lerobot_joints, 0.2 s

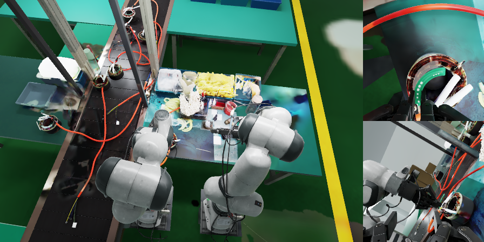R joints -17 20 -14 -138 62 75 -102, 369 -130 222, -1 100 0, 48 0 -88, 60. L joints 10 -20 -26 -169 -16 151 -70, 324 141 115, 2 1 -100, 94 -34 1, 13. Camera -127 22 1278, 46 3 -89, 7 -100 1
{"right_j1.pos": -17.1, "right_j2.pos": 19.9, "right_j3.pos": -14.0, "right_j4.pos": -138.4, "right_j5.pos": 62.2, "right_j6.pos": 75.0, "right_j7.pos": -102.0, "right_grip.pos": 68, "left_j1.pos": 10.4, "left_j2.pos": -19.7, "left_j3.pos": -25.6, "left_j4.pos": -168.7, "left_j5.pos": -16.1, "left_j6.pos": 150.5, "left_j7.pos": -70.3, "left_grip.pos": 14}

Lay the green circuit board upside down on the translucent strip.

{"right_j1.pos": -17.1, "right_j2.pos": 19.9, "right_j3.pos": -14.0, "right_j4.pos": -138.4, "right_j5.pos": 62.2, "right_j6.pos": 75.0, "right_j7.pos": -102.0, "right_grip.pos": 67, "left_j1.pos": 11.3, "left_j2.pos": -14.5, "left_j3.pos": -25.4, "left_j4.pos": -168.4, "left_j5.pos": -15.4, "left_j6.pos": 154.3, "left_j7.pos": -69.5, "left_grip.pos": 0}
